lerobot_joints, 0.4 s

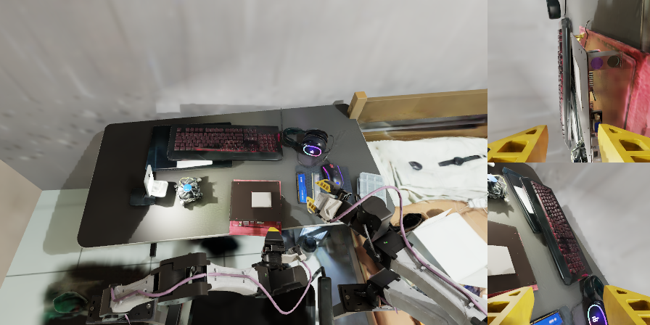R joints 28 47 23 14 -14 -46, 265 -217 234, 73 66 -16, 57 -46 68, 50. L joints -85 141 94 -3 -78 44, 201 -90 65, 99 -6 -16, -16 8 -98, 35. Camera -115 -6 972, 56 0 -83, -4 -100 -3
{"right_j1.pos": 27.5, "right_j2.pos": 46.8, "right_j3.pos": 23.4, "right_j4.pos": 13.8, "right_j5.pos": -14.5, "right_j6.pos": -46.2, "right_grip.pos": 53, "left_j1.pos": -85.4, "left_j2.pos": 141.2, "left_j3.pos": 93.6, "left_j4.pos": -2.8, "left_j5.pos": -77.7, "left_j6.pos": 44.3, "left_grip.pos": 37}

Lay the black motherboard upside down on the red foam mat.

{"right_j1.pos": 27.5, "right_j2.pos": 46.8, "right_j3.pos": 23.4, "right_j4.pos": 13.8, "right_j5.pos": -14.5, "right_j6.pos": -46.2, "right_grip.pos": 53, "left_j1.pos": -85.5, "left_j2.pos": 139.2, "left_j3.pos": 94.1, "left_j4.pos": -0.6, "left_j5.pos": -79.7, "left_j6.pos": 44.7, "left_grip.pos": 38}
